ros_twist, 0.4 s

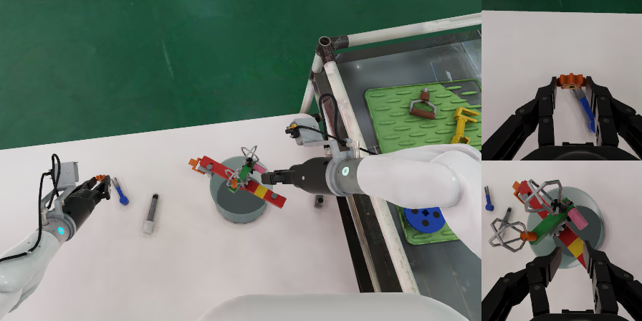R 547 -70 234, 32 45 -83, 29 -88 -37, 26. L 590 374 72, 70 -2 -71, 9 -99 12, 33. Camera 235 -3 1037, 40 1 -92, 2 -100 0

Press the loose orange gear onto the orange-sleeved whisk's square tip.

right_twist: {linear: {x: -0.011, y: 0.010, z: -0.001}, angular: {x: 0.37, y: 0.29, z: -0.50}}
right_gripper: {position: 0.026}
left_twist: {linear: {x: -0.039, y: -0.098, z: 0.044}, angular: {x: -0.60, y: 0.14, z: 0.34}}
left_gripper: {position: 0.000}
